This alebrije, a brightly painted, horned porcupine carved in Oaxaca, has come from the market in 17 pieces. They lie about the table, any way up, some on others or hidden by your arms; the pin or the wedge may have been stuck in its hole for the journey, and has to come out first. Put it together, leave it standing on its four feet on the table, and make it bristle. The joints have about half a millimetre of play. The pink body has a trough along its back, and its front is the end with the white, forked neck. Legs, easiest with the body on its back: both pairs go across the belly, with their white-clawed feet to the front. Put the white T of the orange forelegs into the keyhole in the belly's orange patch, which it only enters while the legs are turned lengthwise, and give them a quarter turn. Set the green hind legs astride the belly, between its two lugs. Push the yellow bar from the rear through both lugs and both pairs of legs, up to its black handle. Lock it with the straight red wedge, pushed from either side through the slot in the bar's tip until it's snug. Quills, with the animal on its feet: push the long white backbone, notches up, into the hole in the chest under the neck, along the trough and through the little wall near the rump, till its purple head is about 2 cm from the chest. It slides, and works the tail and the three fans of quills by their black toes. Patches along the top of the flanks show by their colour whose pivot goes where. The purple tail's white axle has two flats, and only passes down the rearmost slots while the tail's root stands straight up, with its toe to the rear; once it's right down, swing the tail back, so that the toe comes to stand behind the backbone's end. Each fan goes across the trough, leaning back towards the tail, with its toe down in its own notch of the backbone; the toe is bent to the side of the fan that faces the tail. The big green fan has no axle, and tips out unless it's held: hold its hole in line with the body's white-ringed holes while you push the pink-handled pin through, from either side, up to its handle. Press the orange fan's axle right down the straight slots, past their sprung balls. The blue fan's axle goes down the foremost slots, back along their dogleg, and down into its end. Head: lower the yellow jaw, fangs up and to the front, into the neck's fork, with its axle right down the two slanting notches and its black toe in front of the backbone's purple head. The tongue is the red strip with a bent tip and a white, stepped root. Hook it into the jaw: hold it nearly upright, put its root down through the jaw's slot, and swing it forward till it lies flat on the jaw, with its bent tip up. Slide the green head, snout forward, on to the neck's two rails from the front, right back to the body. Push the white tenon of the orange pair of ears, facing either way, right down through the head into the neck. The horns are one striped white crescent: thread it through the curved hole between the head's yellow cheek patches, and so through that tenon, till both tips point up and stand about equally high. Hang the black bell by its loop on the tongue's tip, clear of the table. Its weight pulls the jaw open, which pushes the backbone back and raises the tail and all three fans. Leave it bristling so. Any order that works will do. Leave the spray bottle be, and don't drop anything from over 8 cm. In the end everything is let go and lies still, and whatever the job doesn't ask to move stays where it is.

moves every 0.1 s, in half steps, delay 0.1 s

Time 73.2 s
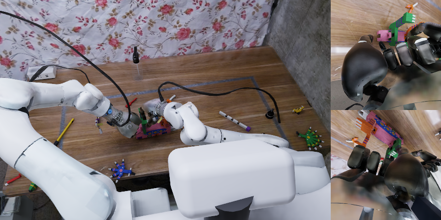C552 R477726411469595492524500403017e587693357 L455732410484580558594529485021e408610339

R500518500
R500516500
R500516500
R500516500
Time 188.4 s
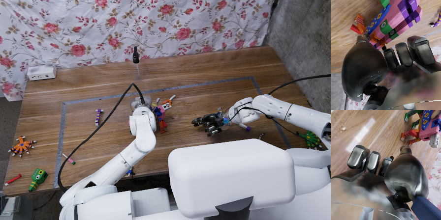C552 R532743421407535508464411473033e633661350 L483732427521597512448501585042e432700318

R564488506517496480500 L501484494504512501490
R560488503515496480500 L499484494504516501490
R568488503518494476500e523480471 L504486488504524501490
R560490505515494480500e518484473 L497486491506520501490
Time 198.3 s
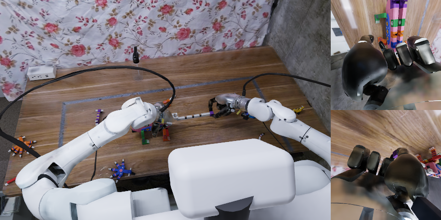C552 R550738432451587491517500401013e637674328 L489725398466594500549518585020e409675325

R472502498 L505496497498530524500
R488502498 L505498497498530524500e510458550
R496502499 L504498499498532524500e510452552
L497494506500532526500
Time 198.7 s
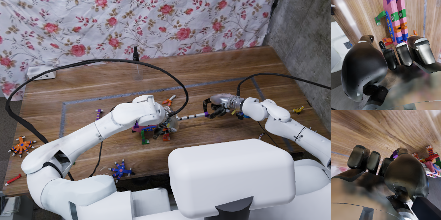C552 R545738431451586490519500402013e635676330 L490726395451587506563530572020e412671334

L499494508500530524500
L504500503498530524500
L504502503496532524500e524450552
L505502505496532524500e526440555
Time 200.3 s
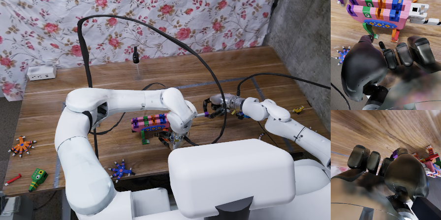C552 R545738432451586490519500402013e635676330 L490734400432547556560580506020e440643364

L500506514500514512500e533476511
L500506514500512510500e531472511
L497500520500510510500
L497498518501506506500
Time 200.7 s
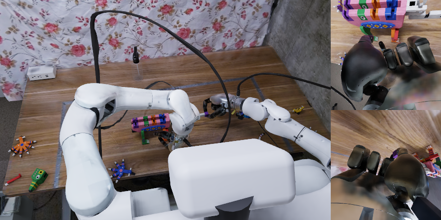C552 R545738431451586490519500402013e635676330 L489736402434543561554584500020e446641365

L499500508
hold
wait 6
R501500496500502500491
R499502492500506498491
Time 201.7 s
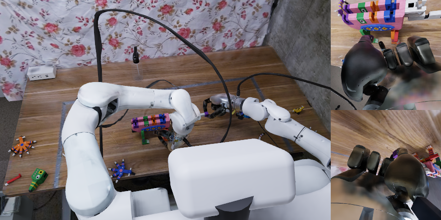C552 R545738431451586490519500402013e635676330 L489736403434541563552585499020e447640366

R495502491498506498491
R489500492
R488498496
R488500496
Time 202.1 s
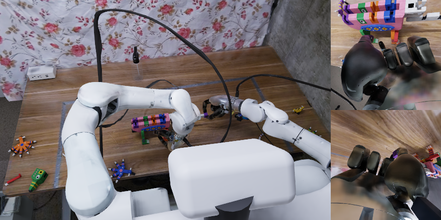C552 R544739430451587491516499401013e635677329 L489736404434541563552585499020e447640366

R494500497
hold
hold
hold
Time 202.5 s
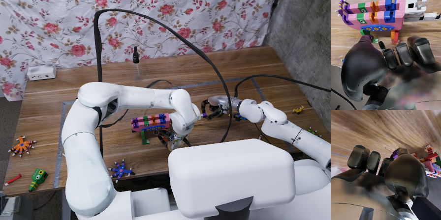C552 R543738430451587491517499401013e635677329 L489736404434541563552585499020e447640366

hold
R496500499
R492500499
R486500498
R484500498
R488500496
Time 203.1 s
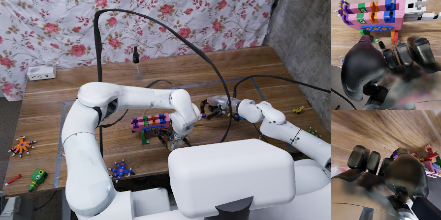C552 R542738430451587491516499401013e634678330 L489736404434541563552585499020e447640366

R488502496
R484502496
R488502496
R488502496
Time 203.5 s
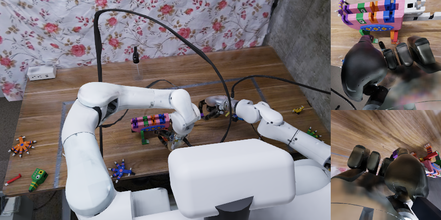C552 R539739429451587491516499401013e633679330 L489736404434541563552585499020e447640366

R486500496500502502491
R486500496
R490500496
R490500498
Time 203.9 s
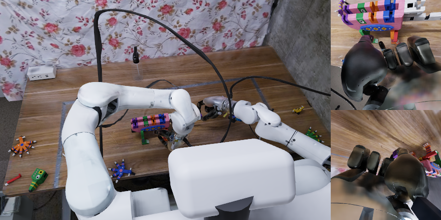C552 R537739429451586491515499401013e633680330 L489736404434541563552585499020e447640366

R492500499
R496500499
hold
hold
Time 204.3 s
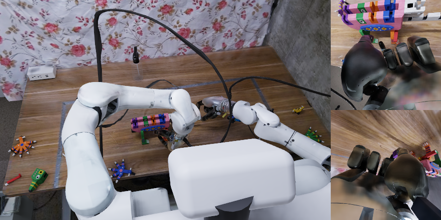C552 R536739428450586491515499401013e632681330 L489736404434541563552585499020e447640366

R492500499
R486500498
R479500495
R474500496
R471500493
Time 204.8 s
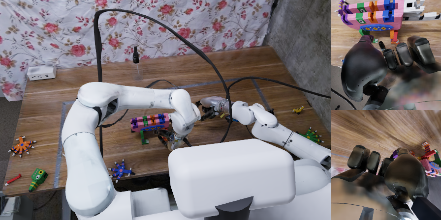C552 R534739428450586492515499401013e631682331 L489736404434541563552585499020e447640366

R469500493
R469500493
R469500493
R469500493
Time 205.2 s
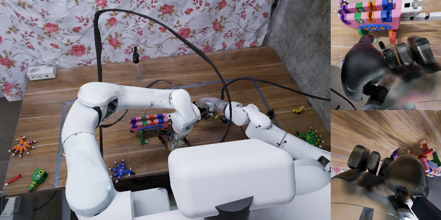C552 R528739427450586491515499401013e628685332 L489736404434541563552585499020e447640366

R469500493
R471500493
R471498493
R471500493
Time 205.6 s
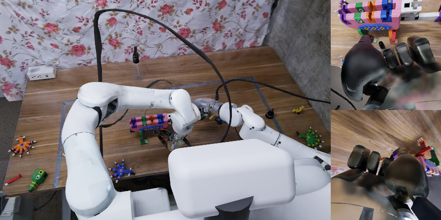C552 R523739426450586491515499401013e625687334 L489736404434541563552585499020e447640366

R469500493
R470500495500498500491
R473500494
R483500495
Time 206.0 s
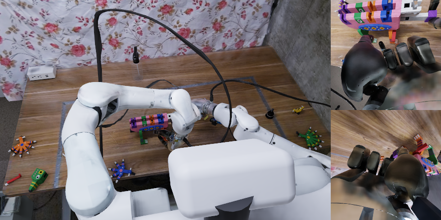C552 R517739425450586491516499401013e622689336 L489736404434541563552585499020e447640366

R484500496
R484500498
R482500497
R486500498
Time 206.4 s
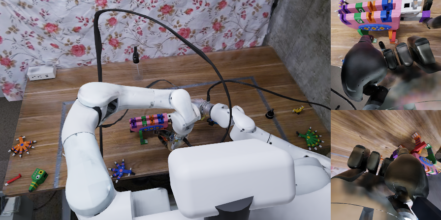C552 R514739425451586491516499401013e620691337 L489736404434541563552585499020e447640366

R486500496
R484500496
R488500498
R494500499
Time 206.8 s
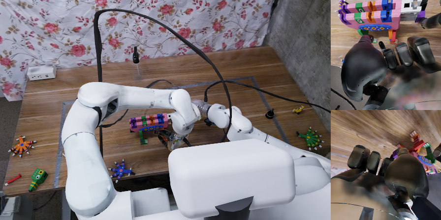C552 R512739424450586491516499401013e618692337 L489736404434541563552585499020e447640366

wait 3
R498500500
R496500499
R492500499502500498491
R490500498503500496491
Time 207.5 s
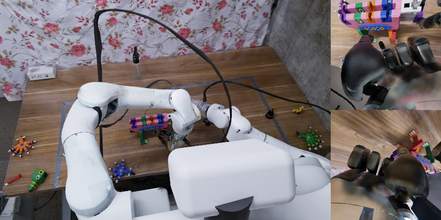C552 R511739424451587491516499401013e618692338 L489736404434541563552585499020e447640366

R488500496
R486500496
R488500496
R488500496
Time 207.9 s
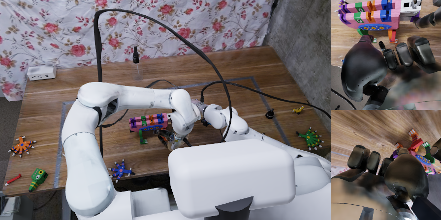C552 R509739424452587492516500401013e616693339 L489736404434541563552585499020e447640366

R490500496
R488500496
R490500496
R492500497
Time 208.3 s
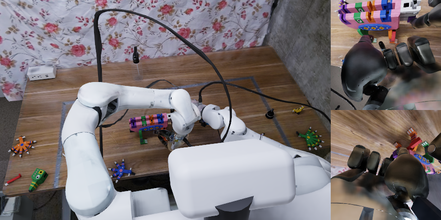C552 R507739424452587492516500401013e615693339 L489736404434541563552585499020e447640366

R496500499
hold
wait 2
R500500500500498500519
R500500500500498500519
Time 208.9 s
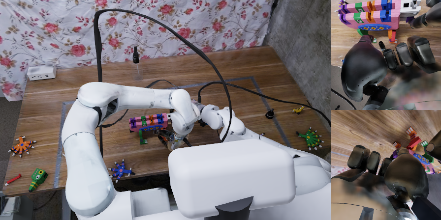C552 R506739423452587492516500401013e614693339 L489736404434541563552585499020e447640366

R500500500500500500513
hold
hold
hold
